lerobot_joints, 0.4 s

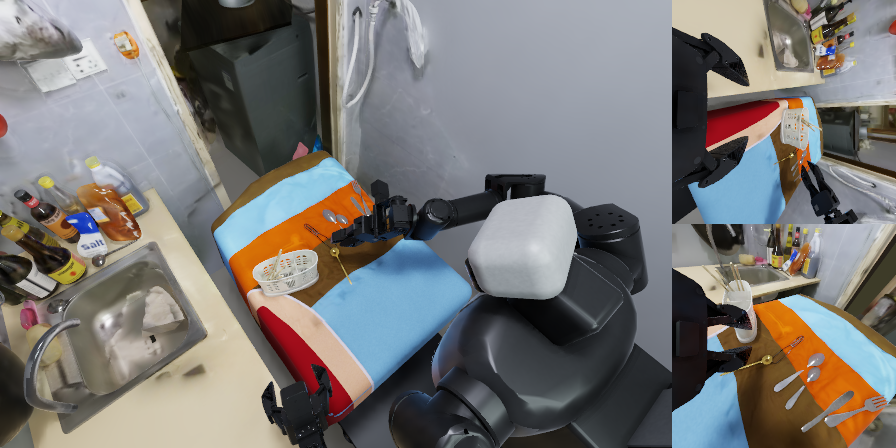R joints -52 -38 72 -113 -134 -16 -56, 499 14 126, 49 41 -77, -39 -68 -61, 32. L joints 57 7 50 -162 28 50 -33, 263 338 179, 77 -21 -60, -27 -96 -1, 92. Camera 84 341 1032, 44 -34 -83, -61 -79 0
{"right_j1.pos": -52.0, "right_j2.pos": -38.1, "right_j3.pos": 72.3, "right_j4.pos": -113.0, "right_j5.pos": -133.9, "right_j6.pos": -15.9, "right_j7.pos": -55.8, "right_grip.pos": 34, "left_j1.pos": 57.3, "left_j2.pos": 7.3, "left_j3.pos": 49.7, "left_j4.pos": -161.8, "left_j5.pos": 27.8, "left_j6.pos": 49.8, "left_j7.pos": -32.7, "left_grip.pos": 100}

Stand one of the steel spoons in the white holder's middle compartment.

{"right_j1.pos": -56.6, "right_j2.pos": -46.5, "right_j3.pos": 84.1, "right_j4.pos": -112.2, "right_j5.pos": -112.7, "right_j6.pos": -1.5, "right_j7.pos": -53.4, "right_grip.pos": 32, "left_j1.pos": 57.3, "left_j2.pos": 7.3, "left_j3.pos": 49.7, "left_j4.pos": -161.8, "left_j5.pos": 27.8, "left_j6.pos": 49.8, "left_j7.pos": -32.7, "left_grip.pos": 100}
